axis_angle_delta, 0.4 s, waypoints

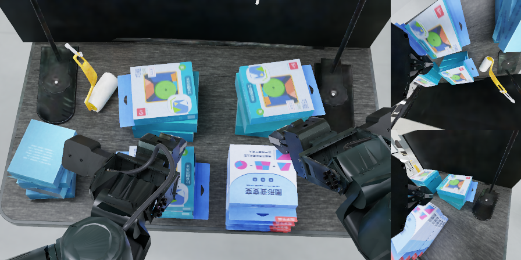R 509 -110 145, 53 36 -77, -69 -34 -64, 0. L 493 66 143, 65 -29 -70, 68 -20 71, 0. Camera 163 29 907, 42 1 -91, 2 -100 0

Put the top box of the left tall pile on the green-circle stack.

right position: 8.9 9.4 -0.2; rotation: 0.01 -0.18 -0.98 1.2
left position: 8.6 10.4 0.0; rotation: 0.35 0.93 -0.09 4.7
